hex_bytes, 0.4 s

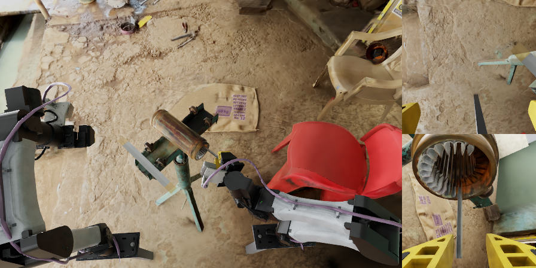R 58 721 339, -36 28 89, 30 -87 39, 28. L -396 591 342, -2 91 42, 100 0 7, 94. Camera 1583, -1 86 52, 100 1 0

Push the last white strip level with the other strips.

79380774487D86A945B3B800800800800800800000
